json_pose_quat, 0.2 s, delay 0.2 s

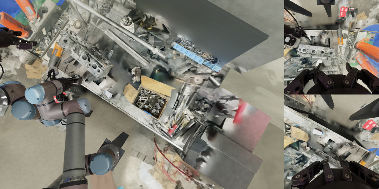R 326 117 222, 47 5 -88, -43 88 -18, 43. L 371 339 421, 51 -1 -86, 1 100 -1, 88. Camera 362 -325 1170, 10 7 -99, 54 -84 0
{"right": {"position": [0.326, 0.117, 0.222], "rotation": [0.243, -0.238, 0.940, -0.036], "gripper": 0.043}, "left": {"position": [0.371, 0.339, 0.421], "rotation": [0.262, 0.004, 0.965, -0.004], "gripper": 0.088}}

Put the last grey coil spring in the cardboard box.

{"right": {"position": [0.320, 0.187, 0.099], "rotation": [0.262, -0.397, 0.880, 0.021]}}
